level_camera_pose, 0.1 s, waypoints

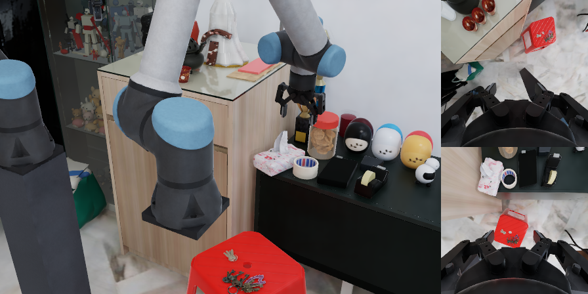R 230 580 1244, -1 100 7, 84 5 -54, 85. L -356 299 1341, -1 100 -2, 36 -2 -93, 85. Camera 1048, 0 48 88, 100 0 0
R557645561499600507584505446085 L411575585499600498536498407085

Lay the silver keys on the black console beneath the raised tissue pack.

R552679563497600509596506471085
